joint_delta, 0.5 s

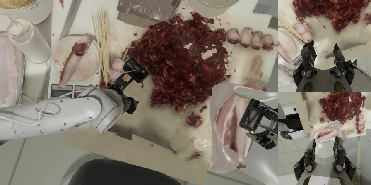R joints 65 -21 -66 -110 -6 -47 37, 370 -262 255, 9 49 -87, 98 -18 0, 61. L joints 48 -55 -28 -115 49 38 -75, 367 83 94, 35 -16 -92, -42 -91 0, 59. Camera 204 -4 1222, 16 5 -99, 29 -96 0

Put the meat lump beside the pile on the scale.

R500500500500500500500501 L426270612647570571463501
